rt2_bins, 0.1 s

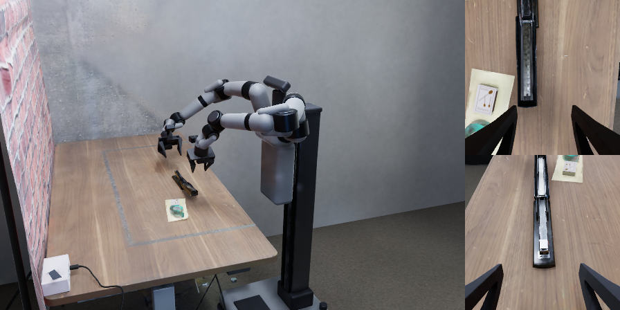R 430 -289 100, 1 87 -50, 100 -1 -1, 70. L 405 22 136, 0 -38 -93, -100 1 0, 51. Base. Camera 929 1644 819, -36 -87 -34, -92 38 0

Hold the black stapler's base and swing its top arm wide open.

1 128 128 128 128 128 128 53 128 128 128 128 128 128 107 128 128 128
